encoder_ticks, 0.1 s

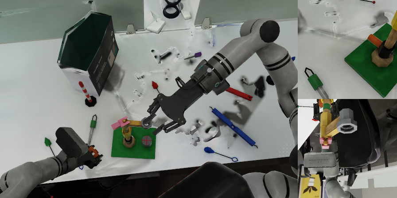R joints 25 90 -73 -95 118 95 -238, 259 -58 406, -7 96 -28, -100 -8 -1, 28. L joints -53 -78 155 68 62 39 -114, 363 109 81, 8 -49 -87, -99 -16 0, 40. Camera 124 49 1017, 30 -20 -93, -57 -82 0
2336,3070,1215,967,3396,3124,-659,28,1450,1159,3813,2817,2748,2496,747,40

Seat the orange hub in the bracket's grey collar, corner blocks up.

2336,3070,1215,967,3396,3124,-659,29,1450,1159,3813,2817,2748,2496,747,0
